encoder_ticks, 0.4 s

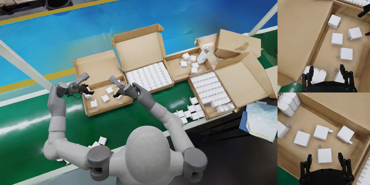R joints 55 -9 -57 -62 43 65 -2, 501 215 107, 33 47 -82, 82 -57 0, 70. L joints -44 64 36 -70 -20 34 -68, 500 426 148, 41 -40 -82, -70 -71 0, 70. Camera 37 44 1219, 38 0 -92, 2 -100 1
2673,1947,1400,1345,2538,2791,2025,70,1550,2781,2458,1249,1819,2430,1279,70

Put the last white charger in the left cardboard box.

2691,1958,1377,1340,2599,2783,1990,70,1550,2781,2458,1249,1819,2430,1279,70
